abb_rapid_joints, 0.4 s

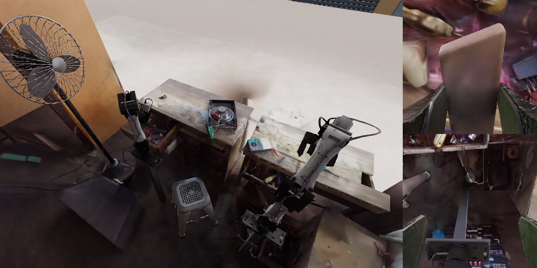R joints -12 85 111 -88 -6 -10, 275 -445 311, 48 1 -88, 0 -100 -2, 87. L joints 52 96 44 -10 17 38, 229 648 -3, 50 18 -85, 19 -98 -10, 46. Camera -389 -285 982, 57 37 -74, 54 -84 0
T_ROB_R: MoveAbsJ [-11.5,85.5,111.2,-87.6,-6.3,-10.0], vmax, fine, tool0;
T_ROB_R: g_MoveTo 87.0;
T_ROB_L: MoveAbsJ [51.9,96.2,44.3,-10.2,16.5,38.5], vmax, fine, tool0;
T_ROB_L: g_MoveTo 46.1;

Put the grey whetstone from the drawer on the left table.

T_ROB_L: MoveAbsJ [45.9,88.1,51.7,-23.9,10.3,26.6], vmax, fine, tool0;
T_ROB_L: g_MoveTo 0.2;
